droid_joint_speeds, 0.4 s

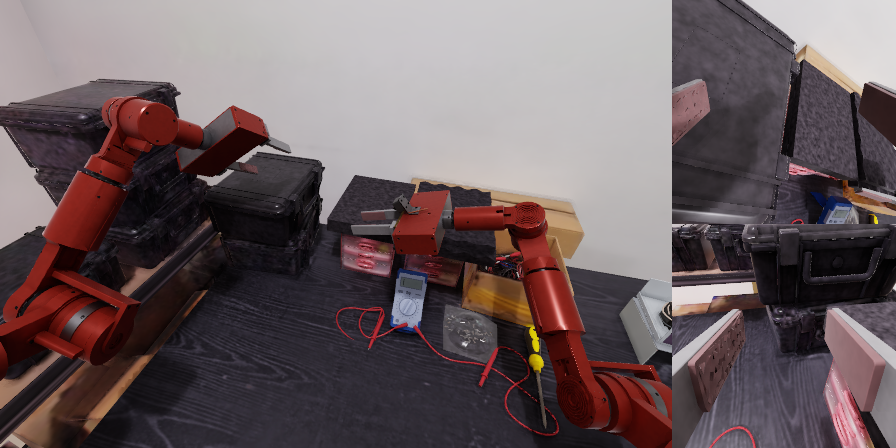R joints 152 -93 -83 -50 56 78 -61, 661 -61 225, 40 86 -32, 91 -42 -1, 48. L joints -153 -99 111 -71 -23 73 -39, 769 145 323, 69 -49 -53, -14 -81 57, 94. Torso joints 589. Base. Head 0 35. Camera 107 -1 623, 81 0 -59, 0 -100 0

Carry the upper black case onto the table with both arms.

[0.00, 0.00, 0.00, 0.00, 0.00, 0.00, 0.00, 0.49, 0.00, 0.00, 0.00, 0.00, 0.00, 0.00, 0.00, 0.00, 0.000, 0.048, -0.013, 0.055, 0.00, 0.00]
